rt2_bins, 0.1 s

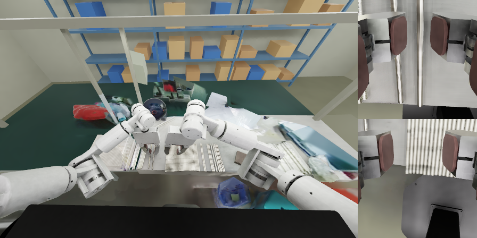R 453 54 160, 11 24 -96, 5 -97 -24, 61. L 516 216 29, 0 0 -100, 3 -100 0, 34. Base. Camera 63 -2 886, 69 2 -73, 2 -100 -1

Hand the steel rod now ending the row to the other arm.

0 128 128 128 128 128 128 96 128 123 146 116 126 129 139 128 128 128
